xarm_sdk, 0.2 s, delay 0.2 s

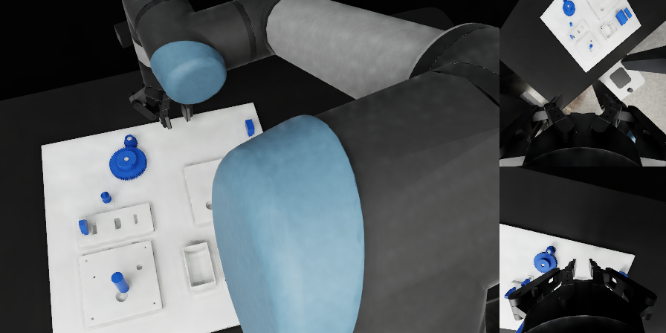R 668 -31 67, 0 0 -100, 18 -98 0, 28. L 326 249 324, 1 1 -100, -69 -73 -2, 85. Camera 149 6 757, 48 -16 -86, -30 -95 1
right.set_servo_cartesian([667.5, -31.3, 67.0, 179.9, 0.2, 10.6])
right.set_gripper_position(277)
left.set_servo_cartesian([325.5, 249.2, 324.0, -179.1, 0.2, -43.4])
left.set_gripper_position(849)

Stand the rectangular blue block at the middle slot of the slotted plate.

right.set_servo_cartesian([635.9, -152.7, 68.5, 179.9, 0.1, -3.9])
right.set_gripper_position(279)
left.set_servo_cartesian([325.5, 249.2, 323.9, -179.1, 0.2, -43.4])
left.set_gripper_position(850)
